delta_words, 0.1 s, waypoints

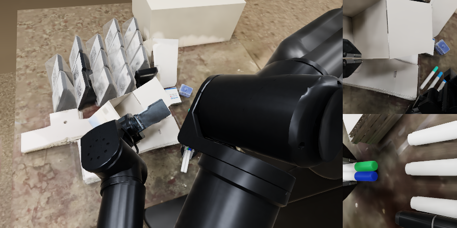R 178 802 333, -11 88 -46, 97 0 -23, 24. L -28 618 334, 16 83 53, 57 37 -74, 3. Camera 820, 12 83 54, 99 -14 0

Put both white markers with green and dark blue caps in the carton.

R left 1 up 1 near 1 tipaway 0 close 24 L right 0 tipaway 0 close 3
